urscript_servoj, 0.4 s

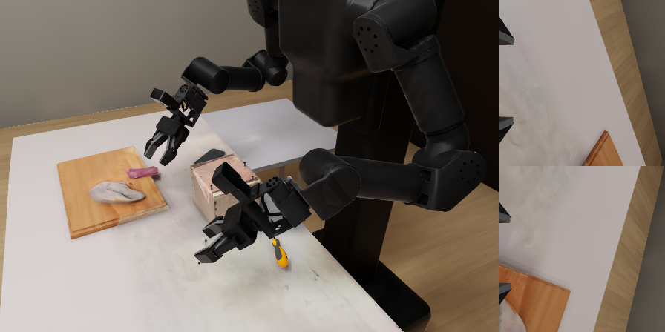R joints 17 -24 2 -131 -12 55 14, 401 -201 193, 70 33 -64, 44 -90 2, 57. L joints 15 29 -3 -127 11 48 -22, 409 194 191, 66 -43 -61, -55 -83 -1, 68. Camera 597 752 749, -39 -75 -53, -89 47 0
servoj([0.2998, -0.4105, 0.0377, -2.2951, -0.2141, 0.9520, 0.2381]) # right
rq_move(120) # right
servoj([0.2656, 0.4980, -0.0501, -2.2216, 0.1956, 0.8440, -0.3818]) # left
rq_move(93) # left

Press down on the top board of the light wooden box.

servoj([0.4022, -0.5857, 0.0309, -2.3858, -0.2286, 0.9147, 0.3835]) # right
rq_move(223) # right
servoj([0.2808, 0.6807, -0.0785, -2.2300, 0.2087, 0.7294, -0.5855]) # left
rq_move(166) # left
